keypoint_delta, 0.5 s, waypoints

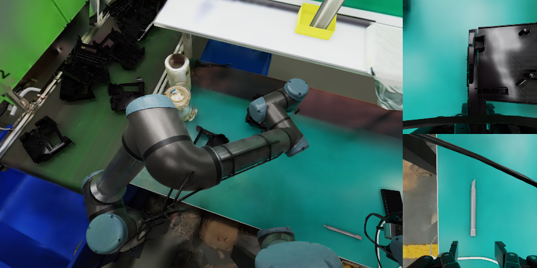R 612 758 -59, 7 100 -3, 31 1 95, 54. L 315 848 394, 1 100 0, 42 0 91, 28. Camera 915, 0 92 39, 100 0 0

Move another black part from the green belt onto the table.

R500500500502500504499500496 L499533499511499527487499474
